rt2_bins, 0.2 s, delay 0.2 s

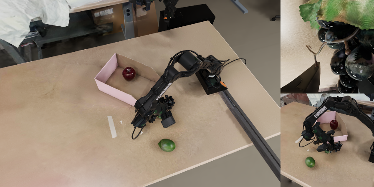R 271 97 48, -62 -18 -76, 10 -98 15, 34. Camera 535 447 878, -16 -50 -85, -95 31 0

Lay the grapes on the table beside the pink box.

0 126 128 128 127 134 126 144
